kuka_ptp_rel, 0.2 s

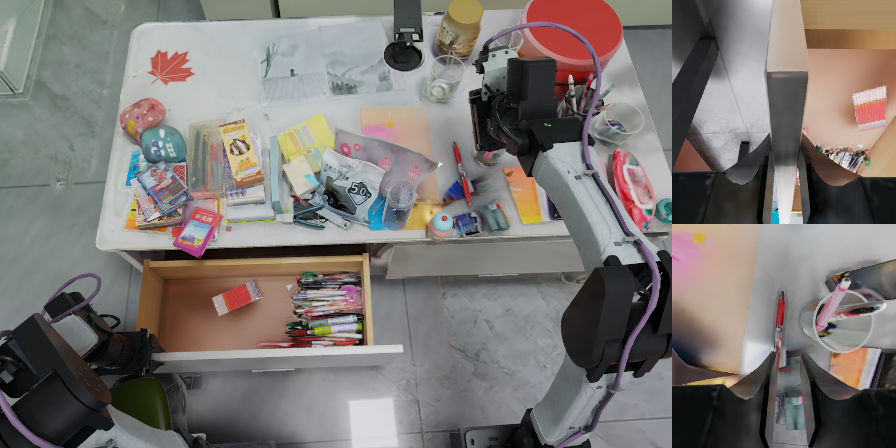R joints 2 114 98 -28 -1 -9, 530 -241 629, 71 5 -70, 16 -98 9, 19. L joints 40 111 43 -21 0 -48, 200 395 395, 1 0 -100, 100 -3 1, 17. Camera 56 51 1362, 39 -2 -92, -6 -100 0

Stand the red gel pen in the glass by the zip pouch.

R: PTP_REL {A1 1.79, A2 5.73, A3 7.37, A4 -7.56, A5 3.56, A6 2.01}
R: GRIP(18.2)
L: GRIP(0.0)
